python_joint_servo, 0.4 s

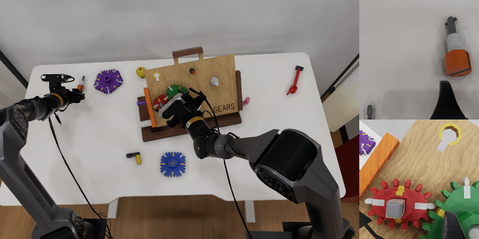R joints 50 123 -61 35 -45 -45, 410 46 181, 85 40 -33, 51 -75 42, 27. L joints 25 133 -74 65 -19 -45, 506 468 59, 69 0 -72, 0 -100 0, 45. Camera 14 -10 873, 41 6 -91, 2 -100 -6
right.servo_j([0.872, 2.155, -1.068, 0.611, -0.783, -0.794])
right.gripper.move(0.027)
left.servo_j([0.436, 2.326, -1.288, 1.139, -0.339, -0.785])
left.gripper.move(0.045)

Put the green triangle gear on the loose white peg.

right.servo_j([0.861, 2.181, -1.086, 0.598, -0.788, -0.785])
right.gripper.move(0.000)
left.gripper.move(0.044)
